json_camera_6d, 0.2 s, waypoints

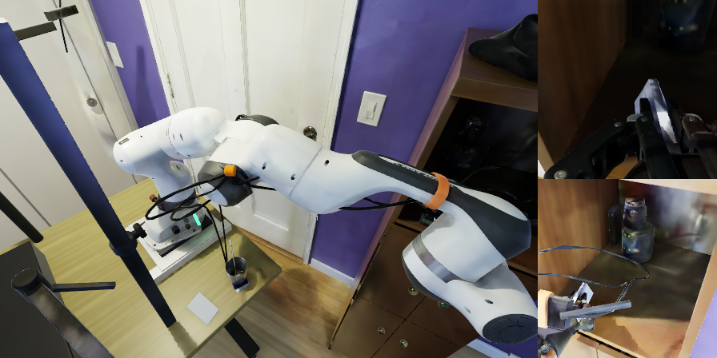R 434 74 660, 30 -39 87, 95 22 -22, 20. Camera 811, 0 -74 -67
{"arm": {"position": [0.434, 0.074, 0.660], "rotation": [0.103, -0.893, -0.438, 0.949, 0.220, -0.224], "gripper": 0.020}}

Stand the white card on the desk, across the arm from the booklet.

{"arm": {"position": [0.407, 0.090, 0.640], "rotation": [0.094, -0.895, -0.435, 0.956, 0.203, -0.211], "gripper": 0.020}}
